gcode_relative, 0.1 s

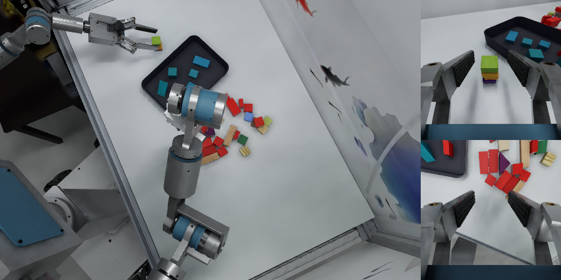R 455 -96 165, 0 0 -100, 17 -99 0, 55. L 612 243 69, 66 -56 -50, -65 -76 0, 55. Camera 379 -265 1096, 11 12 -99, 70 -71 0

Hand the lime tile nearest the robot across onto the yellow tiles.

T1 G91 G1 X0.0 Y0.0 Z0.0 A0.0 B0.0 C0.0 S56.8
T2 G91 G1 X-1.8 Y-0.6 Z4.6 A0.0 B0.0 C0.0 S56.8
